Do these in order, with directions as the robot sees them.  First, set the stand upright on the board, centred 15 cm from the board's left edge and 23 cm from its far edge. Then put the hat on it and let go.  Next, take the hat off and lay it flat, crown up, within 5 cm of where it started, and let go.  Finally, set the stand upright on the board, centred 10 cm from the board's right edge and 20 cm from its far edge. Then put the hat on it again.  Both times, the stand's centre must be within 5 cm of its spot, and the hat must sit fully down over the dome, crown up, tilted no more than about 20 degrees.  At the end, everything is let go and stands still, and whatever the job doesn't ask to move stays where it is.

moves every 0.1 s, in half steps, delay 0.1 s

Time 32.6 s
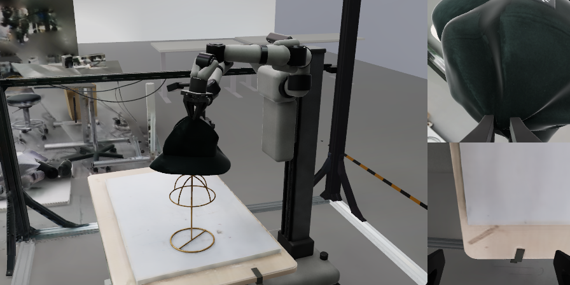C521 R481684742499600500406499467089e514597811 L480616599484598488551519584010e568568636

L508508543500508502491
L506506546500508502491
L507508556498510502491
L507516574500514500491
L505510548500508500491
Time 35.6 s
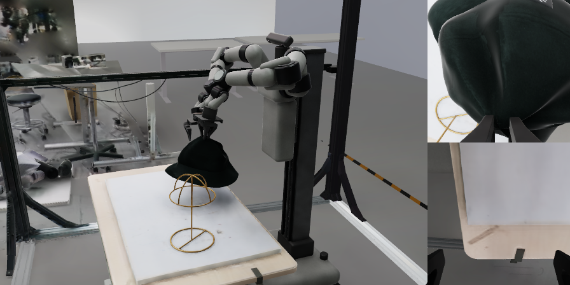C521 R481684742499600500406499467089e514597811 L488662670482598500584516552010e561584630

L504556536500508500491
L506558536502508500491
L511556528503506497491
L500546516e481524504
L498532509e485512506
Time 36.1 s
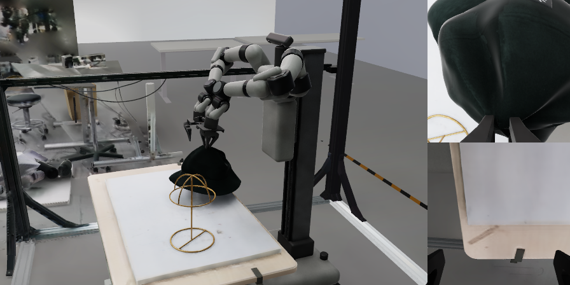C521 R481684742499600500406499467089e514597811 L489672675482598500586516548010e556591630

L502528510
L500526508
L502530508
L504528509
L499520506
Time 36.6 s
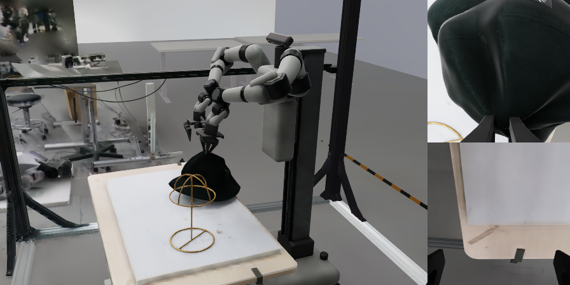C521 R481684742499600500406499467089e514597811 L489679677482598501586515548010e553594630

L501518504
L498516502
L501514504
L499514504
L500516502
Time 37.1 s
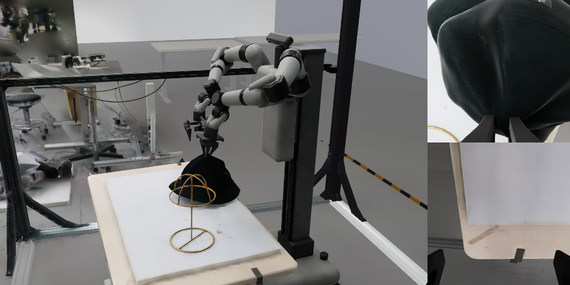C521 R481684742499600500406499467089e514597811 L489682677482598501586515548010e552596630

L498512502
L501506504500500500537
L501506504500500500537
L502504502500500500528
L502504500500500500508
